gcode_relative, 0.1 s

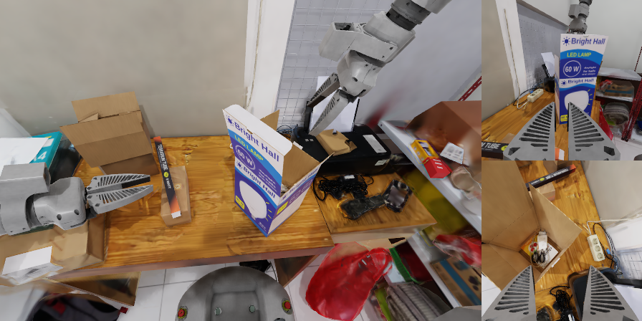R 480 -211 379, 18 26 -95, 97 -20 13, 99. L 332 216 297, 42 -87 -25, -90 -43 0, 22. Base. Head -4 48. Camera 55 22 679, 67 -7 -74, -6 -100 4

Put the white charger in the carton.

T1 G91 G1 X0.7 Y-0.5 Z0.4 A-0.1 B-0.1 C0.0 S99.9
T2 G91 G1 X0.0 Y0.0 Z0.0 A0.0 B0.0 C0.0 S23.6
